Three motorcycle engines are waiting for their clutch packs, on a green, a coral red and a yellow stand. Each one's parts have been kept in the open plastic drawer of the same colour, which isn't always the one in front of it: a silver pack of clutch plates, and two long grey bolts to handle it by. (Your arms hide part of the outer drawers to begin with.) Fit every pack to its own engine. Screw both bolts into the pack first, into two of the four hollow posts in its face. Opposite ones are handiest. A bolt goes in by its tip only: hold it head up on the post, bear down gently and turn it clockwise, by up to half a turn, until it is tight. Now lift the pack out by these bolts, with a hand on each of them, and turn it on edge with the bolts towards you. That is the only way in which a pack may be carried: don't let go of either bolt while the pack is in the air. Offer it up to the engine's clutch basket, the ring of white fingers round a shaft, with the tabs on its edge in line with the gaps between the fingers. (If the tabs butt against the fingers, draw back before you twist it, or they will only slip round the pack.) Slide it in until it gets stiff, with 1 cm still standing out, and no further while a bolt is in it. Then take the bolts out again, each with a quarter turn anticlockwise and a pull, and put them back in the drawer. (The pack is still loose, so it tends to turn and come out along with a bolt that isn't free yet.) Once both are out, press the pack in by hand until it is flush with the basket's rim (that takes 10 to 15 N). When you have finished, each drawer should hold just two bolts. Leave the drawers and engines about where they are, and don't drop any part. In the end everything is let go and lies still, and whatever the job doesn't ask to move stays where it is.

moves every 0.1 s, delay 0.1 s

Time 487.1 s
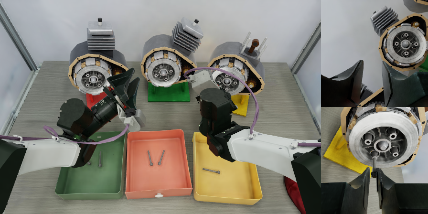C553 R554638366531519593569428492009 L486614361575474561538592492031

R495501499491496470492
R495501498491496471492
R495501498491496471492
R495501498491496471492
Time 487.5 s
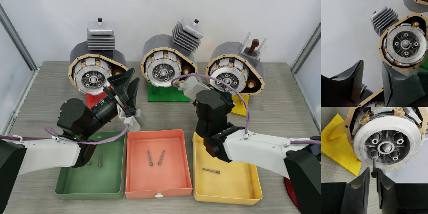C553 R554638366531519593548412502009 L486614361575474561538592492031

R495501497492495471492
R495501497492495471492
R494501497492495471492
R494501496492495471492
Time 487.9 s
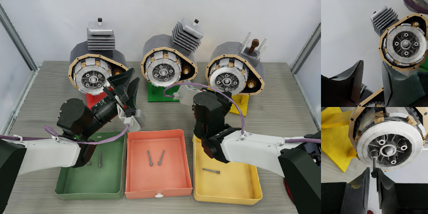C553 R555638366531520593527404512009 L486614361575474561538592492031

R494501495493495472492
R494501495493495472492
R494501495493495472492
R494501496495497479492
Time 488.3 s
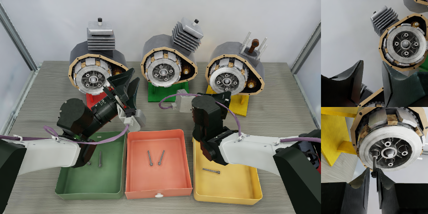C553 R555638366531521593501402521009 L486614361575474561538592492031

R494501496497498486492
R494501496499499493492
R495501497500500496492
R494501497
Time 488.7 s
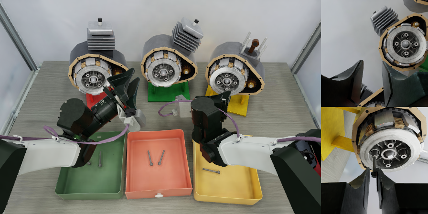C553 R554638365531521593487404526009 L486614361575474561538592492031

R495501497
R495501497
R496501498
R496501499
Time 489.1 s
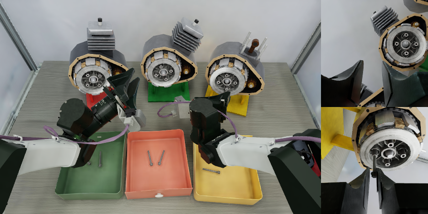C553 R554638365533520592485404525009 L486614361575474561538592492031

R497501500
R497501501
R497501501
R497501501
